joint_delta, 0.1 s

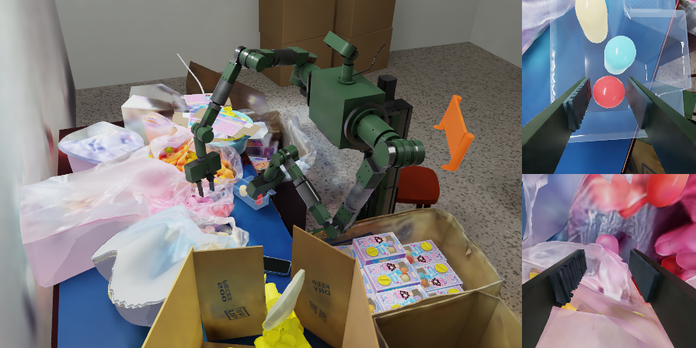R joints 17 119 -88 -68 19 -38 79, 517 -161 69, -4 9 -100, 91 42 0, 50. L joints -99 -108 156 -107 -5 100 2, 314 -86 40, 11 -44 -89, -95 -30 3, 42. Camera 874 1471 1286, -28 -78 -56, -94 34 0

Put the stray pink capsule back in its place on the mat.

R503503503488503516497499 L502499499500502501503498
